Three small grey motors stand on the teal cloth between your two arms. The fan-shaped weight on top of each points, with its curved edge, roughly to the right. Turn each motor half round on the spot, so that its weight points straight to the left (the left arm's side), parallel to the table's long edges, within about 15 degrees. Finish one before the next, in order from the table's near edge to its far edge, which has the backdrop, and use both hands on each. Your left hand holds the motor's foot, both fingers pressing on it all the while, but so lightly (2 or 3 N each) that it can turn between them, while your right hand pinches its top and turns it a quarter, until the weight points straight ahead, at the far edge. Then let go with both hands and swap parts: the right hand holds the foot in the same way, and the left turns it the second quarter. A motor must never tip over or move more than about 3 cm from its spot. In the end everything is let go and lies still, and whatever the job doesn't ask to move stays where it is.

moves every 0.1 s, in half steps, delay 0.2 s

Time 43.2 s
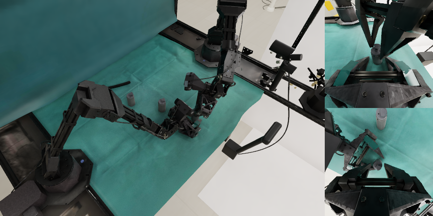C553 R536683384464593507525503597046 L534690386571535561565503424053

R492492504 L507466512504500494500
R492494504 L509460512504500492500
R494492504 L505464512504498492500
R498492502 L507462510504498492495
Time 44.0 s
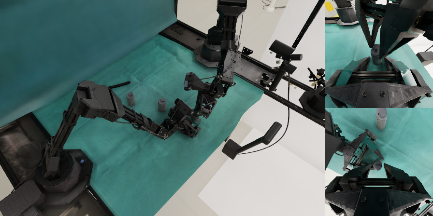C553 R536683384464593507525503597045 L534689386571534562565503424047

R500490502 L506468502502500494495
R500490502 L506470502502500494495
R500490502 L508466504504500492495
R502490502 L506468504504500494495
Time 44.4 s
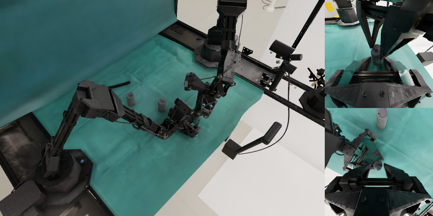C553 R536683384464593506525503597045 L534689386571534562565503424040

R498490502 L506466504502500494495
R498490502 L506466504502500494495
R500490504 L508466504502500492495
R500490502 L508464502504500492495
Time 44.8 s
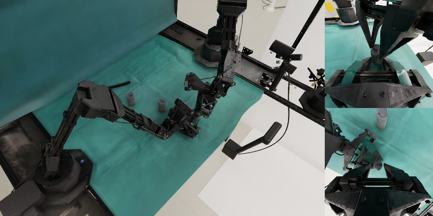C553 R536684384464593506525503597045 L534690386571535561564503423033

R498490502 L506466504504500494495
R500490502 L506464504504500494495
R500490502 L506464504504500492509
R498490502 L506468502502500494500
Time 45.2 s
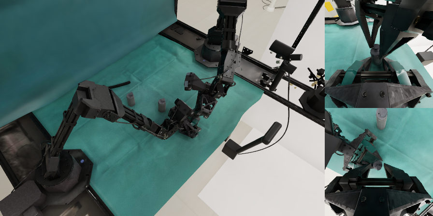C553 R536684384464593506525503597045 L534690386571534561564503423033

R500488500 L506464504504498492500
R498490502 L506466504502500494500
R498498504 L506466504502500494500
R498506504500500500500 L506464504504500494500
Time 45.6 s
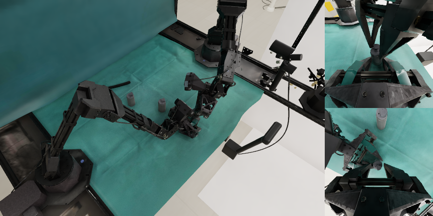C553 R536684384464593506525503597045 L534690386571534561565503424033

R500504504502500500492 L508464504504500494500
R500502504502500500492 L508464504504500494500
R500494504500500502484 L506466504504500494500
R498492504500500502484 L506464504504500494500
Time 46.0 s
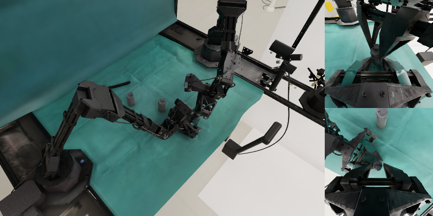C553 R536685384464593507525502597038 L534690386571534561565503424033

R498486500498484502484 L506464504502500492500
R500480496496468502492 L506466504504500492500
R494484500496458500492 L508462506504500492500
R492486502496456500492 L506466506502500494500
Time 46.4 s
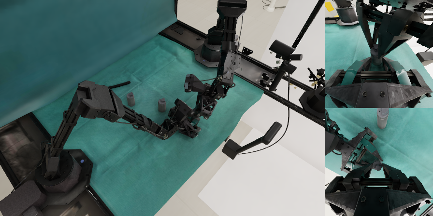C553 R536685384463593504517502599034 L534690386571534561564503424033

R494488502496456502490 L506466506502498494500
R494490502496458502490 L506466504504500494500
R496490500496458500490 L504466504504500494500
R498492502498458500490 L504468504504500494500
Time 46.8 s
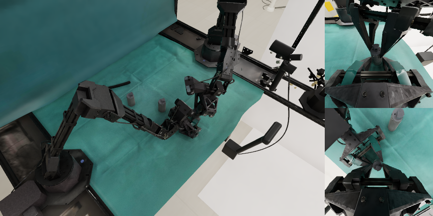C553 R537685385464593493489503599034 L534690386571534561565503424034

R496492504498458500490 L504466506504500494500
R498490500498458500490 L506464506504500494500
R496490502498458500490 L504466506502498494500
R496490502496458500490 L504468504502500494500
